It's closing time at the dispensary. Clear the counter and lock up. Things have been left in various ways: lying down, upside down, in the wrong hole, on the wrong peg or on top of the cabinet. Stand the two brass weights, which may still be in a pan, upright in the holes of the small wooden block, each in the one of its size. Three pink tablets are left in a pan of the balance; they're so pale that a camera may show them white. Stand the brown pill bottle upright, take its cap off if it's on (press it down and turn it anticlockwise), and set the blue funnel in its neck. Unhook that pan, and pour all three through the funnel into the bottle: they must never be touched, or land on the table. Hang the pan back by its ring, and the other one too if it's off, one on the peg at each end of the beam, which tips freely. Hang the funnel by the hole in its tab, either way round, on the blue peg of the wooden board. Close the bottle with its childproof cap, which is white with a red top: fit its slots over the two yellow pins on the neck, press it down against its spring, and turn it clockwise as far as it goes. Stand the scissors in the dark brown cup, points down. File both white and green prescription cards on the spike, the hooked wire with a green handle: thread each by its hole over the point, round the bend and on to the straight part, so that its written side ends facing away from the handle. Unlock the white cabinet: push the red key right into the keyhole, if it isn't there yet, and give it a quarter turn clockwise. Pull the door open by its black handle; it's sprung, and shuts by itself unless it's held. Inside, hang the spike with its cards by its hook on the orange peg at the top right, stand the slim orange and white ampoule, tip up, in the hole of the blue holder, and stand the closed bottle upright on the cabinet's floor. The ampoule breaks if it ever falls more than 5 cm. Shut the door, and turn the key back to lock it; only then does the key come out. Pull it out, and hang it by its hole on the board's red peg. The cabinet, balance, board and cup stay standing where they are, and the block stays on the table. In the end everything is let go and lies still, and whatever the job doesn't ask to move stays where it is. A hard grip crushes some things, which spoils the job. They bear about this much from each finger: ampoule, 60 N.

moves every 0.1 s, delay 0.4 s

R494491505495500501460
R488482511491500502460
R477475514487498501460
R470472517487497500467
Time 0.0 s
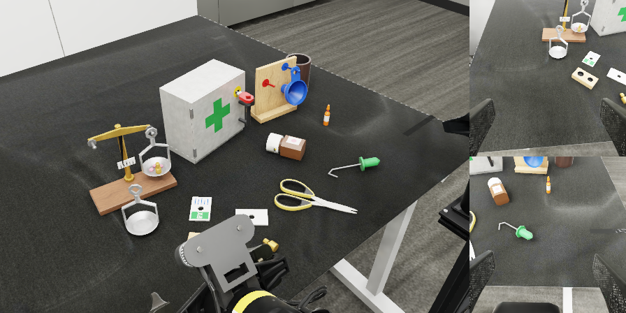C540 R611622427450560562579501562106 L485614328453553570583499556107

R466473517487496499480
R462479515489496498494
R460483514490498497500
R458486514491498496500
R467490509493498498500
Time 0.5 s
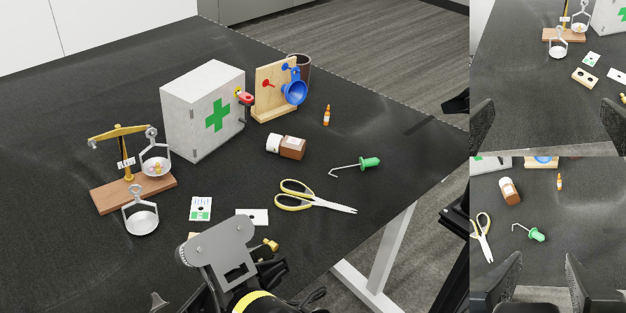C540 R602615431448571548575512565041 L485614328453553570583499556107

R466493504494498498500
R463496503495498497500
R456496502494498496500
R466497504496499497500
R466499501497499497500
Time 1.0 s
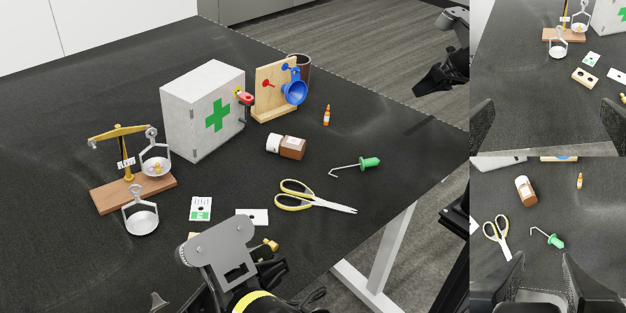C540 R588610434450579535573517566041 L485614328453553570583499556107

R462502498497498497500
R456503495497498496500
R466502497498499497500
R467504495499499497500
R464508492499498497500
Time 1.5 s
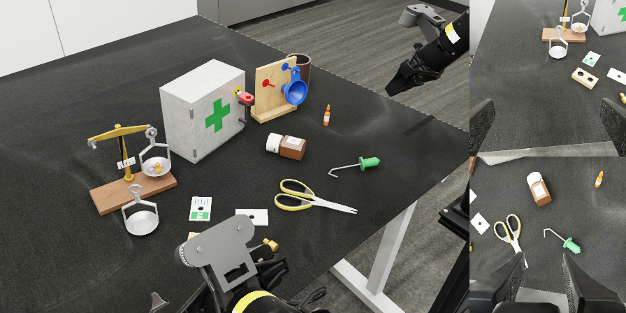C540 R575610434454584527572519566041 L485614328453553570583499556107

R459509489499498497500
R468507492499499498500
R469508490499499497500
R468510487500498497500
R463513483500498496500
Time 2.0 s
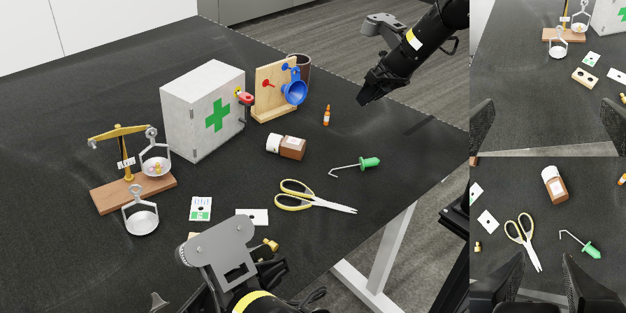C540 R559614429459589521572517568041 L485614328453553570583499556107

R472510488
R472512486500499498500
R471514483500498498500
R467517479500498497500
R474513485
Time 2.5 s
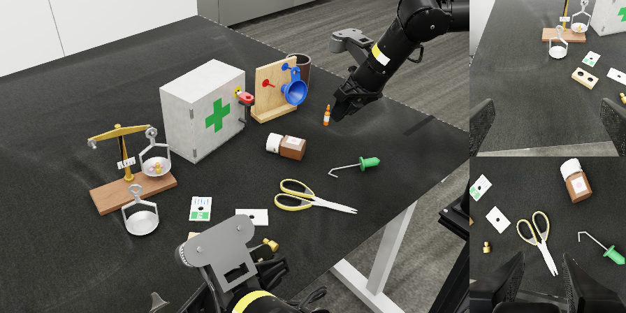C540 R547620423464592518571514569041 L485614328453553570583499556107

R476515483501499498500
R475517481501498498500
R472521476501498498500
R478516482
R480517481502499499500
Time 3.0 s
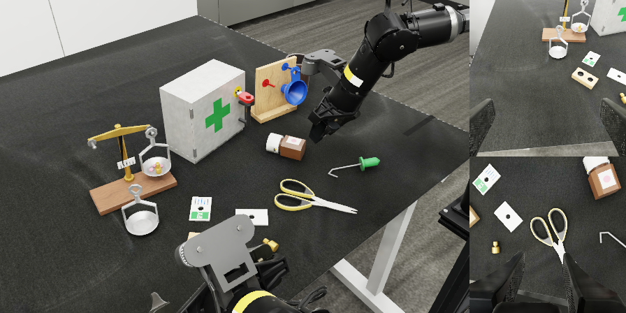C540 R537626415468594515570512570041 L485614328453553570583499556107

R479519479502498498500
R477523474502498498500
R482518480
R483519480502499499500
R483522478502498499500
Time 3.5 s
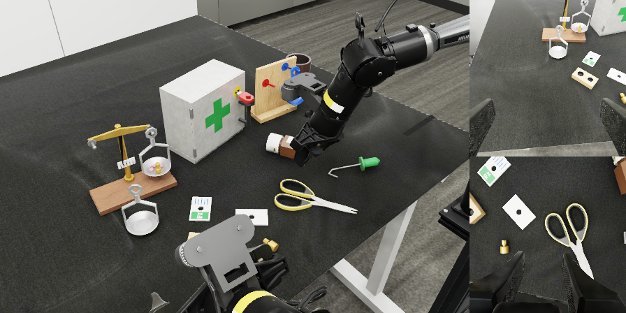C540 R530634407472595515569509572041 L485614328453553570583499556107

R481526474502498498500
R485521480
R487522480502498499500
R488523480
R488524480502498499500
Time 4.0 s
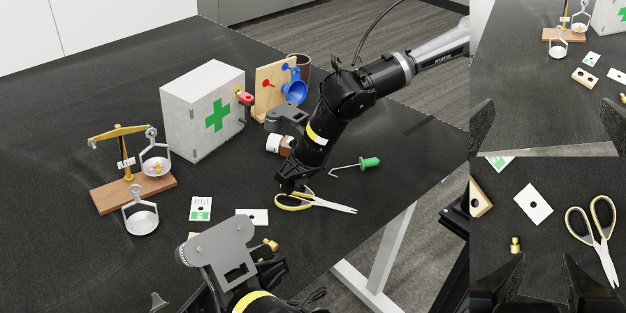C540 R524643397475596516568506573041 L485614328453553570583499556107

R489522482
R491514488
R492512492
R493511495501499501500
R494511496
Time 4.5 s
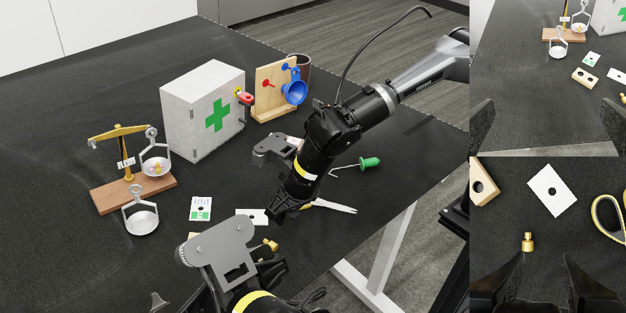C540 R520655387478596516566502575041 L485614328453553570583499556107

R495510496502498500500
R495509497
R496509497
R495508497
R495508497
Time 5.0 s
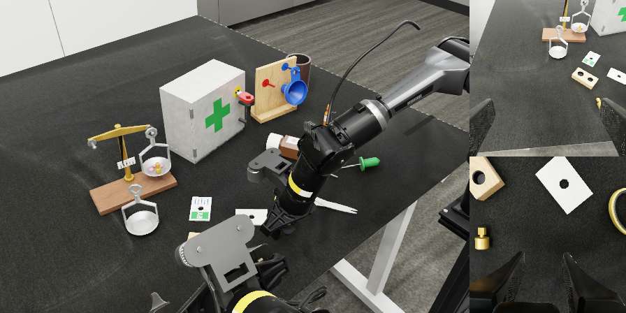C540 R518659385478596516566502575041 L485614328453553570583499556107

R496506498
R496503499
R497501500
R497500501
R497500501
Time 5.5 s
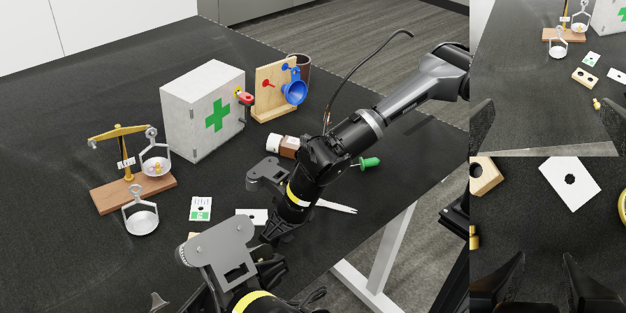C540 R518663383479596517565501576041 L485614328453553570583499556107

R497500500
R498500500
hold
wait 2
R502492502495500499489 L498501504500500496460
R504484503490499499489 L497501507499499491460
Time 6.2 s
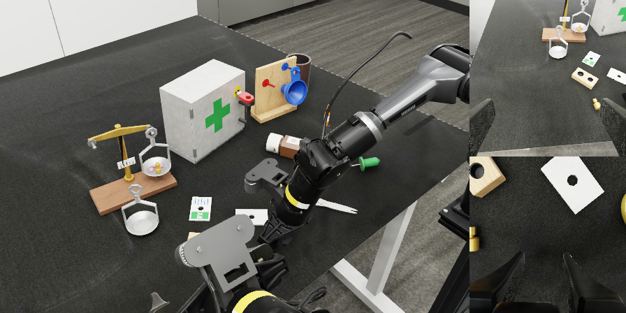C540 R517663383478596517565501576041 L485614328453553570583499556107

R504472510486500502494 L496504514497499486460
R504463517483501504500 L494504519496498484467
R504470517486501504500 L495501517497498487480
R505470517486501505500 L495503519497497488493
R506467517486501507500 L495505521495496487500
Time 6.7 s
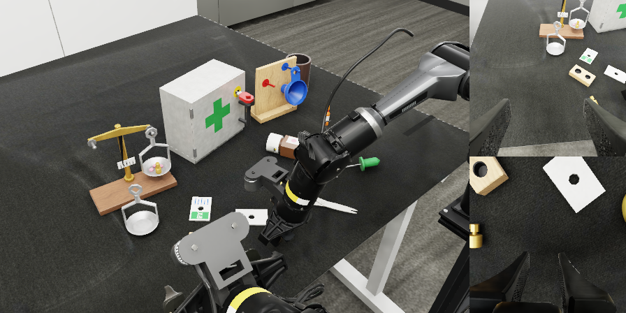C540 R517660383478597510564507577030 L484616330458559569583494556061

R506469514487501507500 L496505520495496488500
R505466516488502509500 L501507525495497487500
R505464517488502511500 L504510529494496487500
R505467515490501510500 L504510528494496489500
R505465516490501512500 L504514529492494492500
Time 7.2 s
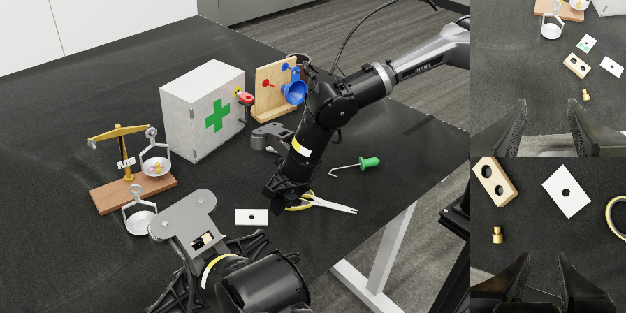C540 R518647390471596494564524573030 L483620336467571562580485559041

R505464517491502513500 L508518531491495492500
R506465516491502513500 L510519532491496492500
R505465516493502513500 L513522531491496494500
R506465517494502513500 L516524530491497496500
R507465517494502514500 L518526530491496496500
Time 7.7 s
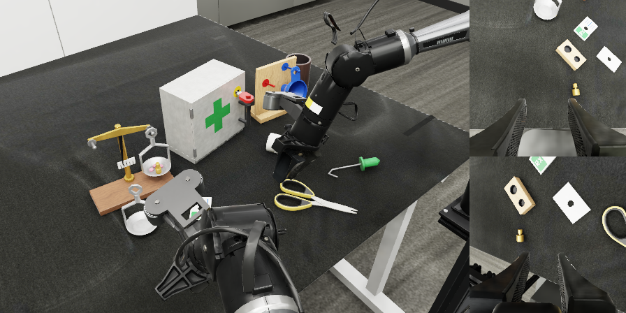C540 R519634396458589482561543567030 L485626345478583551574480564041

R505475512496502510500 L512517521495497498500
R506475511497502511500 L513518519496498499500
R507473513497503512500 L516523519495498500500
R509468517497503514500 L520529522493498500500
R506475513497503511500 L514520517496498500500
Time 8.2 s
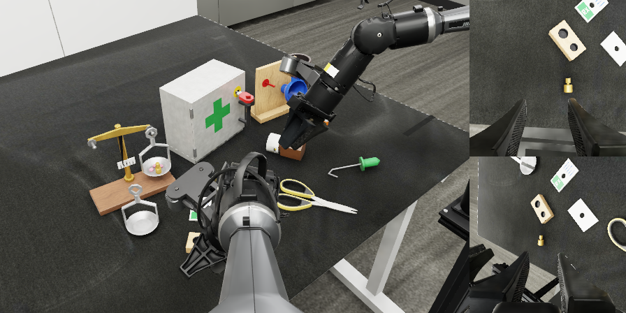C540 R521619404441577476554560560030 L491638357484592534569486571041

R507475512498503511500 L514521515497499501500
R508476512499503510500 L514523513497500501500
R509476513499503511500 L514525513496500501500
R507477512499503510500 L513522512497499501500
R505484508499503508500 L509514509
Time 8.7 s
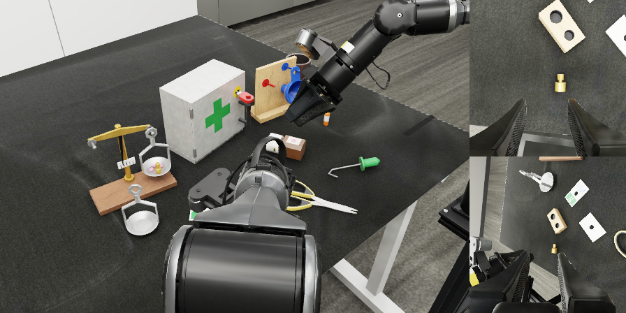C540 R523609408430567475546568556030 L497648362483595526568492573041

R505487507500502506500 L506512507500500501500
R506489507500502505500 L504511506500500501500
R506489507500502505500 L503512505
R505490506499502505500 L502511503499500501500
R505491505499502505500 L502511502
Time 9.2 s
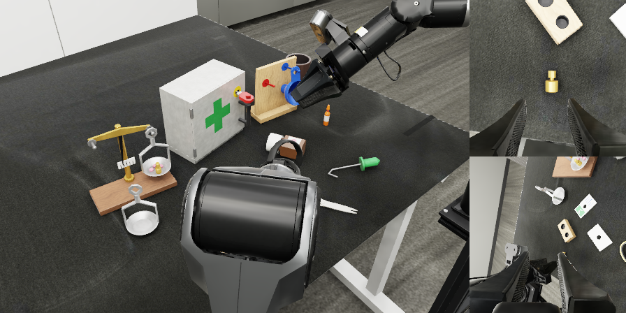C540 R525602412423560477540573555030 L501656365481596521568497574041

R504491505500502504500 L502511501
R504491505500502504500 L502511501498500501500
R504492505500502504500 L502510500
R503494504500502503500 L501507499
R503496503 L501503500
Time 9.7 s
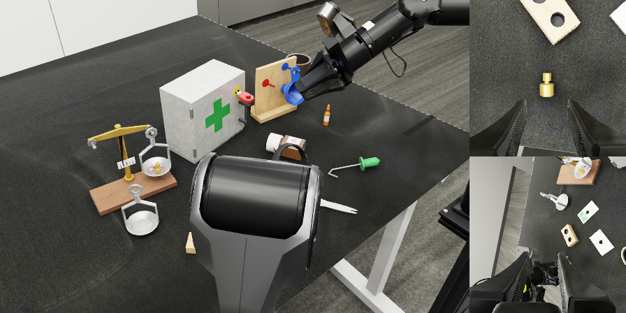C540 R526599414420556479538575554030 L502660366480596521568498574041

R502497502 L501502500
R502498502 L501502500
R502498502 L501502500
R502498502
R502498502
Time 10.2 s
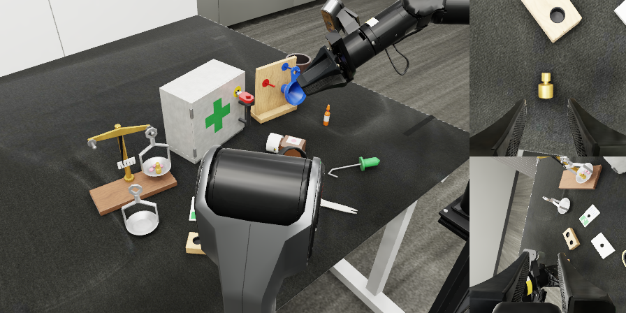C540 R527597415418554480537576554030 L502662366480596519568499574041

R501498501
hold
hold
hold
hold
